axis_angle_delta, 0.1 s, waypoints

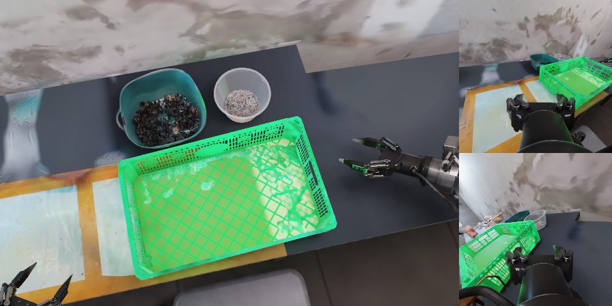R 435 -322 105, 56 73 -39, 62 -68 -39, 87. L 282 397 157, 73 -47 -50, -47 -87 13, 88. Camera 147 40 1076, 33 -7 -94, -20 -98 0

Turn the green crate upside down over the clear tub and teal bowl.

right position: -8.8 0.5 -2.3; rotation: 0.86 -0.40 0.32 2.6; gripper: 8.7
left position: -2.8 -6.1 -3.6; rotation: -0.88 -0.04 -0.48 12.9
